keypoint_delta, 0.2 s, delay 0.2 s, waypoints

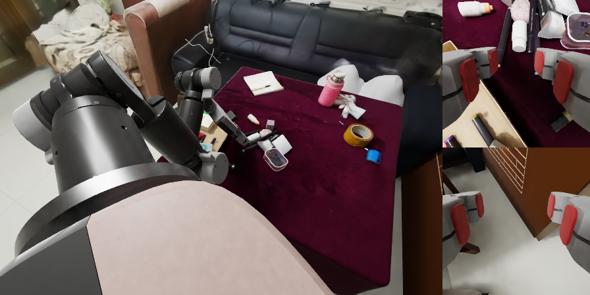R 677 735 -145, 64 66 39, 52 -1 -85, 106. L 90 719 626, 48 84 24, 44 0 -90, 64. Base. Head 58 52. Camera 776, 0 79 61, 100 0 0

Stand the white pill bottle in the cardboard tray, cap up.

R500500501500500499500500499 L503507500476501546523501451 B500500501 E497500
